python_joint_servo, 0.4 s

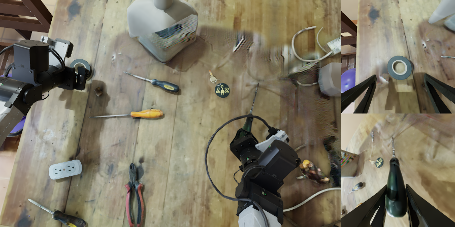R joints -23 114 75 -10 -13 26, 486 -396 87, 68 -5 -74, -52 -73 -44, 35. L joints -7 148 133 -39 0 0, 634 153 71, 58 -7 -81, -12 -99 0, 97. Camera 385 -163 744, 21 -1 -98, 11 -99 4
right.servo_j([-0.399, 1.984, 1.312, -0.181, -0.225, 0.447])
right.gripper.move(0.035)
left.servo_j([-0.122, 2.579, 2.321, -0.683, 0.002, -0.001])
left.gripper.move(0.097)

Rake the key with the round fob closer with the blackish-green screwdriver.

right.servo_j([-0.444, 2.034, 1.219, 0.192, -0.200, 0.065])
right.gripper.move(0.000)
